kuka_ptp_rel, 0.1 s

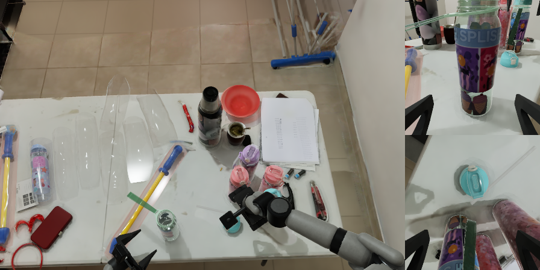R joints -41 56 -65 -123 -30 21 -66, 378 -97 175, 5 13 -99, 82 56 11, 89. L joints 4 67 -52 -79 46 -67 -29, 297 236 101, 65 -75 -6, -76 -66 0, 87. Camera 20 31 1354, 48 1 -88, 0 -100 -1

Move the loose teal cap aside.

R: PTP_REL {A1 1.84, A2 -2.66, A3 1.53, A4 2.83, A5 -3.61, A6 -5.46, A7 -1.52}
L: GRIP(88.5)
